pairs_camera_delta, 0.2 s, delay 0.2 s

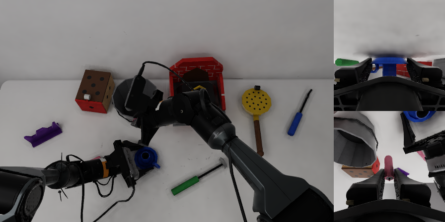R -81 27 666, -58 17 80, -24 90 -37, 15. L -69 148 772, 80 -8 60, -39 -83 41, 72. Camera 776, 0 -44 -90

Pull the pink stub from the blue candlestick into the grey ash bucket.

R: position x=-9 y=-58 z=+44 rotation rx=-0.1 ry=+2.3 rz=+15.9 grip=-15 | L: grip=-41
